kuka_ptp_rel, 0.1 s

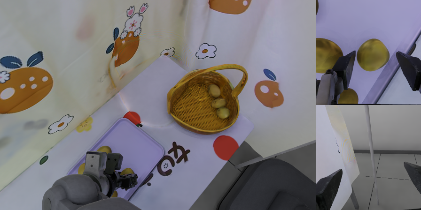R joints -97 63 72 133 39 -35 -25, 424 -335 203, 93 26 -28, 26 -96 -1, 88. L joints -48 -56 137 -49 -90 8 65, 569 415 38, 2 -32 -95, -79 -58 18, 58. Camera 449 386 753, 28 -29 -91, -72 -69 -1

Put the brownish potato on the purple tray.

L: PTP_REL {A1 -0.91, A2 0.64, A3 -1.36, A4 0.26, A5 2.20, A6 1.19, A7 1.29}
L: GRIP(59.2)
